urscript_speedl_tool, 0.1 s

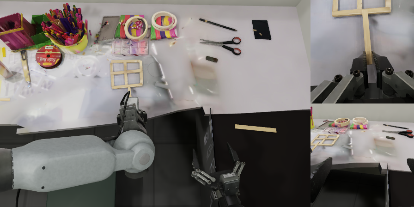R 185 702 101, -17 27 95, 98 0 17, 100. L -52 815 244, -8 82 57, 99 0 14, 8. Camera 854, 4 95 31, 100 -4 0

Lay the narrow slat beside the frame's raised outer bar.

speedl(in_tool([0.000, 0.000, 0.000, 0.00, 0.00, 0.00]), a=5) # right
rq_move(0) # right
speedl(in_tool([-0.011, 0.029, 0.003, -0.09, -0.01, 0.11]), a=5) # left
rq_move(255) # left
